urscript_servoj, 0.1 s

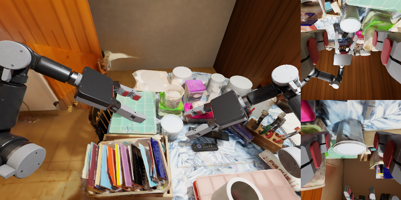R joints -46 81 -105 65 60 -90 -67, 502 -198 106, 9 70 -71, -99 14 1, 106. L joints -141 -101 110 -84 -48 98 -145, 494 36 258, 12 -74 -66, 99 13 3, 106. Torso joints 52. Base. Camera 77 -4 729, 70 -1 -71, -1 -100 -1
servoj([-0.8066, 1.4142, -1.8342, 1.1283, 1.0440, -1.5624, -1.1767]) # right
rq_move(0) # right
servoj([-2.4599, -1.7660, 1.9138, -1.4589, -0.8374, 1.7024, -2.5251]) # left
rq_move(0) # left
set_torso([0.052])
set_base([0.000, 0.000, 0.0000])

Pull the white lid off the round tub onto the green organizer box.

servoj([-0.7877, 1.4264, -1.8409, 0.9649, 1.0407, -1.4928, -1.2850]) # right
rq_move(1) # right
servoj([-2.4037, -1.8111, 1.9617, -1.3643, -0.7781, 1.5874, -2.4603]) # left
set_base([0.000, 0.000, 0.0003])
